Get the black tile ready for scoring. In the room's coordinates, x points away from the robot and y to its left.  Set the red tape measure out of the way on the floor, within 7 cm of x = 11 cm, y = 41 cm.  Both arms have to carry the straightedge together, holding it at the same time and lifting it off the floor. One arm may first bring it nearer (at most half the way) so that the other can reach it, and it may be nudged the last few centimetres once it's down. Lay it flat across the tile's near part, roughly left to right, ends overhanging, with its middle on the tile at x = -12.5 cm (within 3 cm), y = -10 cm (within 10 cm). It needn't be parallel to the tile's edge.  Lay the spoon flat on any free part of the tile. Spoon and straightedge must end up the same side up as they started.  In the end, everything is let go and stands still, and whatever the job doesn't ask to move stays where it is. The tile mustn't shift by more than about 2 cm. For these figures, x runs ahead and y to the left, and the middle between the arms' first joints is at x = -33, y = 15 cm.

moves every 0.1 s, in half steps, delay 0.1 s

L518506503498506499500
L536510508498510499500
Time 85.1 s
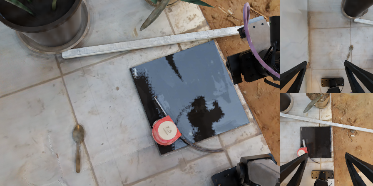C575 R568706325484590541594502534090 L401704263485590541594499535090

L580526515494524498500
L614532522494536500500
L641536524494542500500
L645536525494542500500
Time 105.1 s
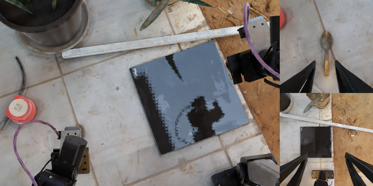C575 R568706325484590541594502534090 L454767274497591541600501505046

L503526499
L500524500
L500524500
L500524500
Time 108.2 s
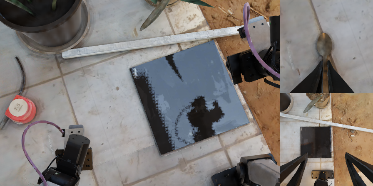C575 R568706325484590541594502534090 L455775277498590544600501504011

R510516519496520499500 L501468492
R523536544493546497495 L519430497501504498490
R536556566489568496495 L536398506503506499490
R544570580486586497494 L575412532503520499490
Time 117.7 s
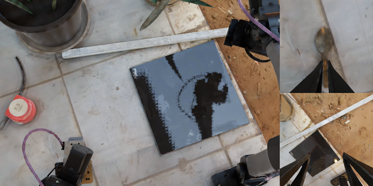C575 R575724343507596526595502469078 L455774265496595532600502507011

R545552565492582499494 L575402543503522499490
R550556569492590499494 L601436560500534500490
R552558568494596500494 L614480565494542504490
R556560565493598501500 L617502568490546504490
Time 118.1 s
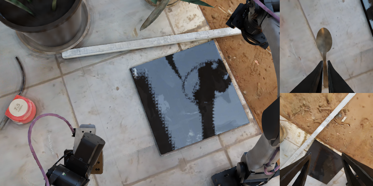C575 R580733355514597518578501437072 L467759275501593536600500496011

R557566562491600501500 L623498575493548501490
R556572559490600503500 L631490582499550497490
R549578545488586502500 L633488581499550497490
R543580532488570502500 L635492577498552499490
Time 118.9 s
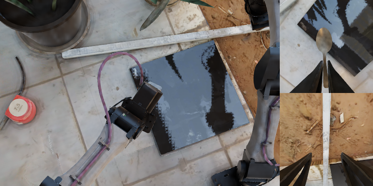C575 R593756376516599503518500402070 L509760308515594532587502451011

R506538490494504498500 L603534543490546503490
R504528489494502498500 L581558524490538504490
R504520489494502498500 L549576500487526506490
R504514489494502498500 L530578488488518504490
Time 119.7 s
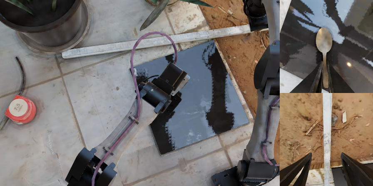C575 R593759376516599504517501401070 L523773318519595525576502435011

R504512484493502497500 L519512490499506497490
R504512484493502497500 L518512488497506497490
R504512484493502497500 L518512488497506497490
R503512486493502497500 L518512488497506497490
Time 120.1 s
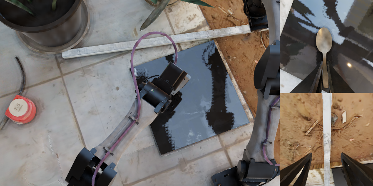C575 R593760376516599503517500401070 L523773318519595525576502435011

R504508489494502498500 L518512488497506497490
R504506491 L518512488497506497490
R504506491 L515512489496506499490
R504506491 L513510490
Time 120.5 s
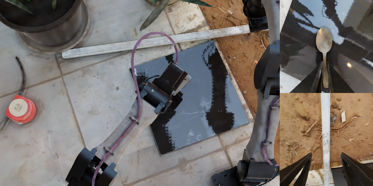C575 R593760375517599502516500401070 L524773317520595525576501435011

R503504493 L512510492
R503504493 L512508492
R503504493 L512508492
R503504493 L512508492
R503504493 L512508492
R505504493 L512508492
R503504493 L512508492
R503504493 L510508491
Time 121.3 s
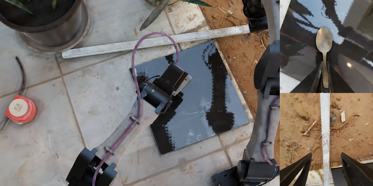C575 R593760375517599502516500401070 L524773317520595525575501434011

R505504493 L507508492
R505504493 L507508492
R504504495 L507508492
R504504495 L507508492
R504504495 L507508492
R504504495 L507508492
R504504495 L507508492
R504504495 L507508492
R505504493 L506508491
R502504494 L506508491
R503518497 L506508491497502501525
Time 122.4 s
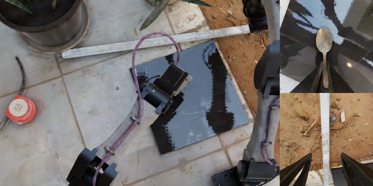C575 R593761375517599502516499401070 L525773317520595525575501434011

R505532498 L506508491497502501525
R506558500 L502494490497502501519
R507578503 L497480486
R508574507 L491452479
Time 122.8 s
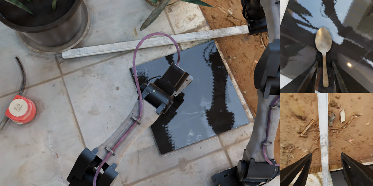C575 R594767374517599499515496401070 L525773317520595525575501434034

R506560511 L485428473
R507540516505500498500 L480410468
R505524515507498499500 L485396473
R504518512 L488396480504502495500
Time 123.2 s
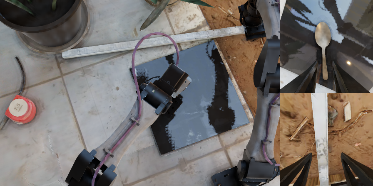C575 R594774374517599499515496401070 L523770314518596522575501434034

R504514506 L491408484504502495500
R504510506 L491422484
R503510503 L493432486
R503510503 L494434489
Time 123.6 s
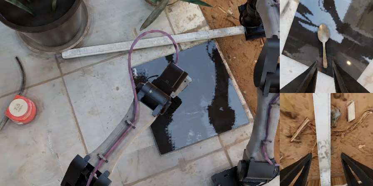C575 R595776375517599500515498401070 L522762312518596521575500433034

R502508501 L497436492504500495500
R502508501 L498432495507500494500
R502508501 L499426497507500492500
R502506501 L501422498509500493500
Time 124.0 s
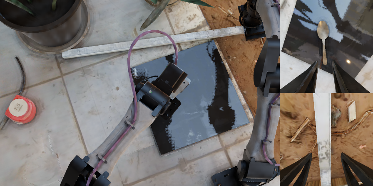C575 R595776375517599501515498401070 L521762311517597519574500433034

R502506501 L501422498509500493500
R502506501 L502428501509500493500
R502506501 L502432501509500493500
R502506501498498499460 L502436501509500493500
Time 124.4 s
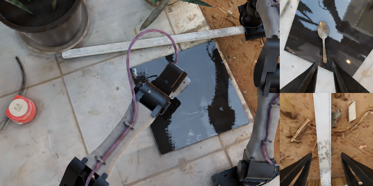C575 R595776375517599501515498401070 L520760311517597519574500433034

R502506501498498499460 L502438501509500493500
R502506501498498499460 L504438501509500493500
R503504499498498499469 L502440501509500493500
R503502499498498499471 L502440501509500493500
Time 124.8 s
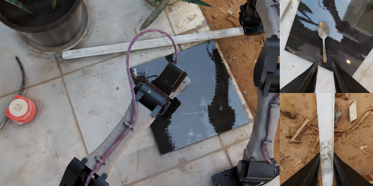C575 R595777375517599501515498401029 L520759311517597519574500433034

R503502499498498499471 L504440501509500493500
R501502498498498499471 L502442501509500493500
R502502501 L502444501509500493500
L502444501509500493500
L502444501507500492500
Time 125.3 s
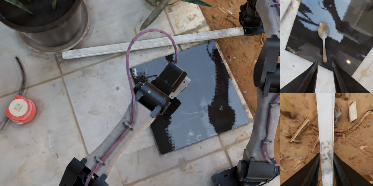C575 R595777375517598500515498401029 L520758311518596520574500433034

L502448501507500492500
L502450501507500494500
L502450501507500494500
L502448501507500494500
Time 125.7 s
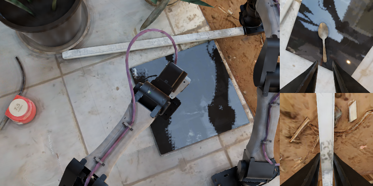C575 R595777375517598500515498401029 L520758311518596520574500433034

L501448503509500493500
L503448503509500493500
L503450503509500493500
L501450503509500493500
L503450503509500493500
L502450501507500494500
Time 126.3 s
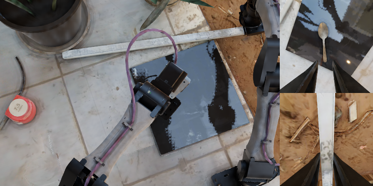C575 R595777375517598500515497401029 L520758311518596520574500433034

L502450501507500494500
L501450503507500494500
L503450503509500493500
L503450503509500493500
L503450503509500493500
L503450503507500494500
L501452503507500494500
L503450503509500495500
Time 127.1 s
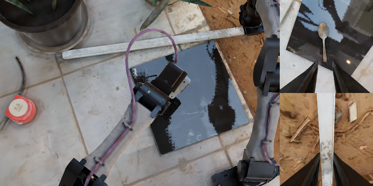C575 R595777375517598500515497401029 L520757311518596520574500433034

L502456501507500494500
L502456501507500494500
L502456501507500494500
L502456501507500494500
R501494498 L502456501507500494500
R500484500 L502458501507500494500
R500458500 L500466500506500496500
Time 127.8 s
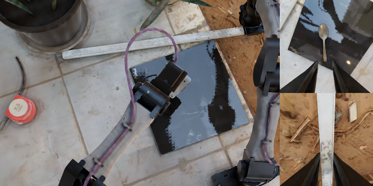C575 R595777375517598500516497401029 L521754311520596522574500433034

R500434500 L500482500
R499406497502494501490
R496380499504486500490 L499510497
R497394497506478500490 L499510497
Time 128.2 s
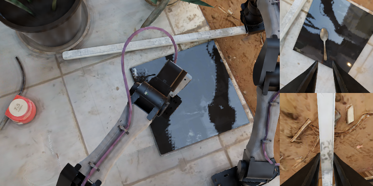C575 R595774375518598498517495402029 L521750311521595524574500433034

R495412496506472502490 L499510497
R496446494507472503490 L481508503497504501500
R495468496509472504490 L463506507497508501500
R493486501514478503490 L415498520500520500511
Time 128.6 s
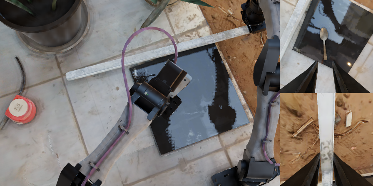C575 R596773373518598496530490405029 L520752310521595523573500432034

R491490516517484505490 L373484538503530499511
R488492519517490505490 L340472555506538496513
R490504515514494503490 L334466561509544495508
R491508512512496503490 L338478550506550496512
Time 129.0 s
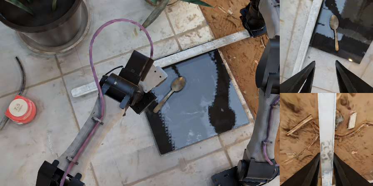C575 R596775373517599499536493407028 L500750315523596519566499425050

R491510507508498501490 L345488533501556498508
R491510507506498502490 L359504524496556499511
R491510505 L369512525496556499507
R491510505 L405556516492542499500
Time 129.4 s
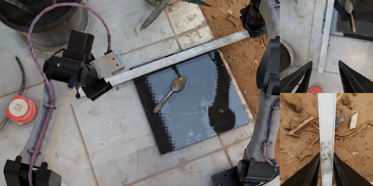C575 R596775373517599501537495407028 L469742326528594520547505412065

R491510507 L437598501485530500500
R491510505 L475602486483520500500
R491510505 L503588488486514497500
R491510505 L509564495491508494500
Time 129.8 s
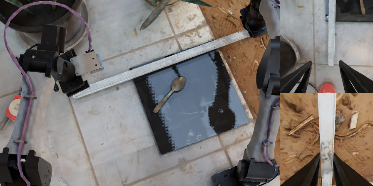C575 R596775373516599501537495407028 L460751326528595513538502407065

R491510505 L508548501493504495500
R491510505 L506540500493502495500
R491510505 L505536498491502496500
R491510505 L506538496491502496500
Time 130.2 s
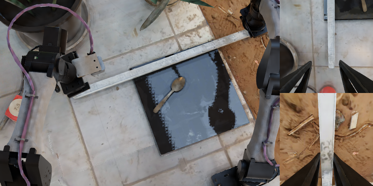C575 R596775373516599501537495407028 L461752327529595514537503407065

R491510505 L504538495491502496500
R491510505 L505538493489502496500
R491510505 L505538493489502496500
R491510505 L505538493489502496500
R491510505 L505538493488500497500
R491510505 L502538494488500497500
R491510505 L502538494488500497500
R491510505 L504538495488500497500
R491510505 L502538494490500498500
R491510505 L504536495490500498500
R491510505 L502536494490500498500
R491510505 L502536494490500498500
R491510505 L502536494490500498500
R491510505 L504536495490500498500
R491510505 L502536494490500498500
R491510505 L502532494491500496500
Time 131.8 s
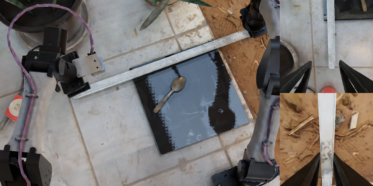C575 R596775373516599501537495407028 L461753327529595514536502407065

R491510505 L502528494491500496500
R491510505 L504528495493500497500
R491510505 L502528494493500497500
R491510505 L502528494493500497500
R491510505 L502528494492500499500
R491510505 L502526494490500498500
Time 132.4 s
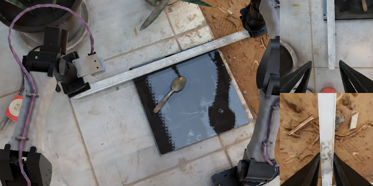C575 R596775373516599501537495407028 L461753327529595514536502407066

R491510505 L502526494492500499500
R491510505 L508540490493500497500
R491510505 L514554486493500497500
R491510505 L521572480493498497500
R491510505 L525566486
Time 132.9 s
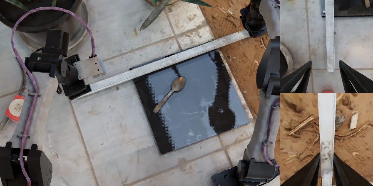C575 R596775373516599501537495407028 L461761324529595509536498407066

R491510505 L526550495
R491510505 L521524506506496496500
R491510505 L514514512508496497500
R491510505 L510512513505496498500
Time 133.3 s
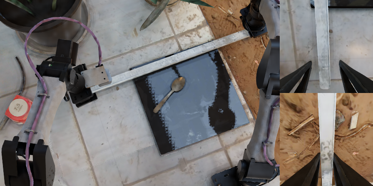C575 R596775373516599501537495407028 L464769322529595508535497407066

R491510505 L508514507
R491510505 L507516503
R491510505 L507524499
R491510505 L506524496
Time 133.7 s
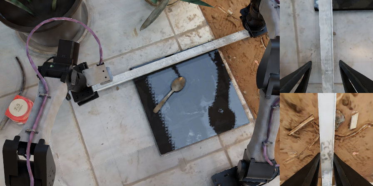C575 R596775373516599501537495407028 L465770324530595511536500407066

R491510505 L506528496
R491510505 L504530495
R491510505 L505532493
R491510505 L504530491494498500500
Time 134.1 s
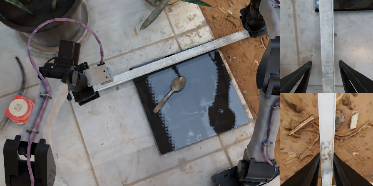C575 R596775373516599501537495407028 L466771325530595513536501407066

R491510505 L504528491494498500500
R491510505 L502526490494498500500
R491510505 L501524492494498500500
R491510505 L501522492494498500500
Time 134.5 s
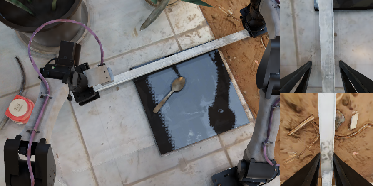C575 R596775373516599501537495407028 L466772324530595513536501407066

R491510505 L503522493494498500500
R491510505 L501522492494498500500
R491510505 L501522492494498500500
R491510505 L502522490494498500500
R491510505 L502522490494498500500
R491510505 L502522490492498499500
R491510505 L501520492494498500500
R491510505 L501518492494498500500
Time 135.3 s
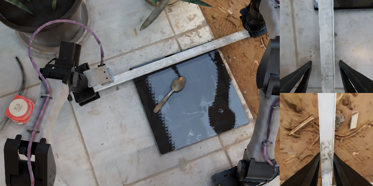C575 R596775373517599501537495407028 L466772324530595513536501407066

R491510505 L503518493494498500500
R491510505 L501518492494498500500
R491510505 L501518492494498500500
R491510505 L501518492494498500500
R491510505 L501518492494498500500
R491510505 L501518492494498500500
R491510505 L501518492494498500500
R491510505 L501518492494498500500
R491510505 L501518492
R491510505 L502514494
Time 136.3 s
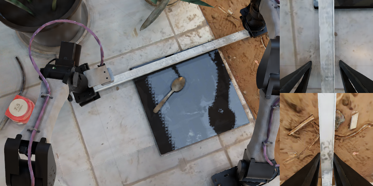C575 R596775373517599501537495407028 L466773324530595512537500407066

R491510505 L502508494
R491510505 L501506496
R491510505 L501506496498502499460
R491510505 L501506496498502499460
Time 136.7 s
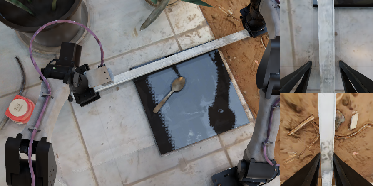C575 R596775373517599502537495407028 L466774324530595512537500407047

R491510505 L501506496498502499460
R491510505 L501506498498500499474
R490510504 L500504500500500500475
R492510503 L500504500500500500475
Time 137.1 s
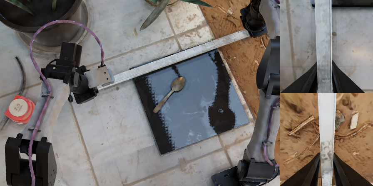C575 R596775373516599502537495407028 L466774324530595511537499407026

R492510503 L500506500500500500475
R490510503 L500504500
R492510503 L500504500
R492510503 L500506500
R490510503 L500506500
R490510503 L500504500
R492510503 L500504500
R492510503 L500504500
R490510503 L500504500
R490510503 L500504500
R492510503 L500506500
R490510503 L500504500
R491510505 L500504500
R492510503 L500504500
R490510503 L500504500
R492510503 L500504500
R490510503 L500504500
R490510503 L500504500
R490510503 L500504500
R490510503
R490510503
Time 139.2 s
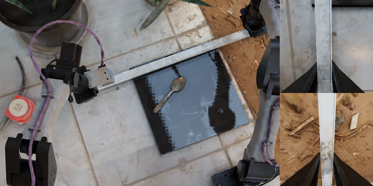C575 R596775374517599502537496407028 L466774324530595511537499407026

R490500503 L498492499
R490490503 L498480499
R488458502 L497450497
R487426499 L496418494
R475398477 L483392472
R461372452506498500490 L469372449
R450380431508500501490 L456386427
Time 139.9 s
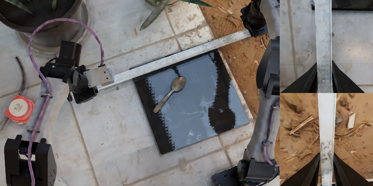C575 R596773370516599498538492408028 L466769320530595508538495407026

R446386420513502501490 L449402424507502499490
R445404428517502500490 L447428434511504500490
R447428434517504500490 L447452438511504500490
R447440438517502500490 L449462439511504500490
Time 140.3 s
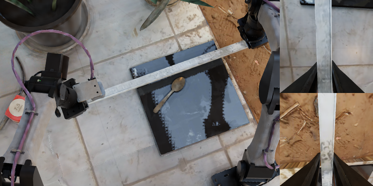C575 R589765356517598496537490408028 L459761306531595506537494407026

R446442440518502503490 L450464441513502501490
R445440439518504503490 L448460442514504501490
R445438439520504504490 L448462442514504501490
R447442438518504503490 L449462445514504501490
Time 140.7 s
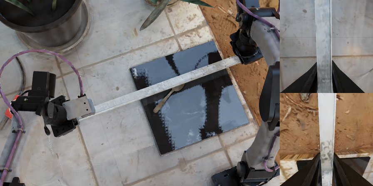C575 R583764344518598496537490408028 L453761294531595506537493407026

R449448434518504503490 L448466441512504503490
R448452432516504504490 L450470437512504503490
R449454432516504504490 L450470437512504503490
R448456432516504504490 L449472434512502503490
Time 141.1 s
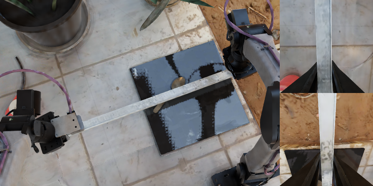C575 R577762333518598497537491407028 L447761284532595506537494407026

R447458427516504504490 L449472434511504504490
R450462426515504506490 L451474435509504504490
R452464425513506505490 L451476435509504504490
R451468422511504504490 L451480429507504503490
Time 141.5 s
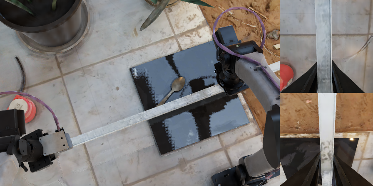C575 R569761320518598500536493407028 L439761271532594509536496407026

R452472421509504504490 L452482427505504504490
R455486418507506505490 L454496426
R462498418507506505490 L460508428
R468504429507506505490 L467512437
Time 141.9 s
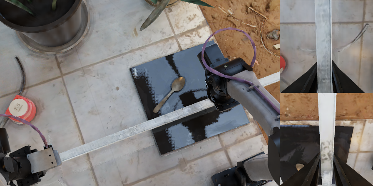C575 R563762308519598501536494407028 L432763260532594510536497407026

R474512451509506506490 L474518457
R478516474510504506490 L478520478507502505490
R481518484510504506490 L481522488507502505490
R483512489510504508490 L483514493507502505490
